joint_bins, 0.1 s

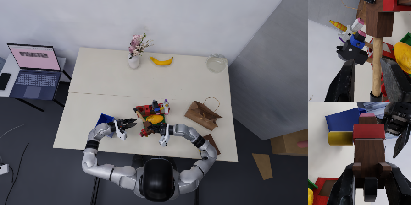R joints -62 -52 47 -11 4 -26 36, 251 54 220, 3 96 -29, 25 28 93, 26. L joints -45 92 -52 12 -35 -62 -32, 277 141 229, 37 -90 -24, -50 2 -87, 26. Camera 66 27 1124, 35 2 -93, 8 -100 1

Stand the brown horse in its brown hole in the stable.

127 128 128 128 128 128 129 0 128 127 129 128 129 127 128 83
